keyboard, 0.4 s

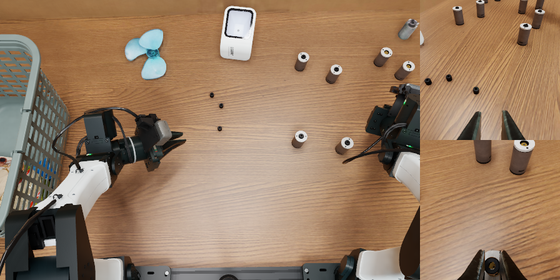R 407 817 360, 23 65 72, 95 0 -31, 11. L -99 776 278, 86 37 35, 38 -2 -92, 13. Camera 902, -3 94 33, 100 4 0

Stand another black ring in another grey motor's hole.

R> d1 x11 L> x1
